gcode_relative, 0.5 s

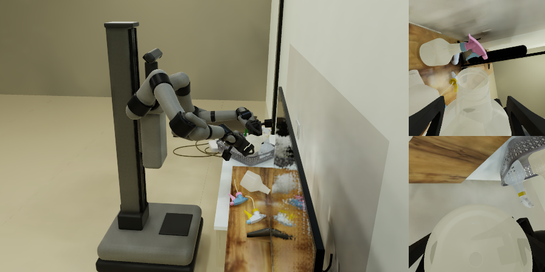R 482 58 202, 49 65 -57, -61 73 30, 83. L 550 110 239, 40 -89 -19, -17 -28 95, 64. Base. Camera 450 -1680 892, -10 93 -34, 99 10 0

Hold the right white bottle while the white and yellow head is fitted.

T1 G91 G1 X0.0 Y0.0 Z0.0 A0.0 B0.0 C0.0 S42.2
T2 G91 G1 X6.1 Y-11.2 Z-2.2 A0.1 B0.1 C0.2 S23.4
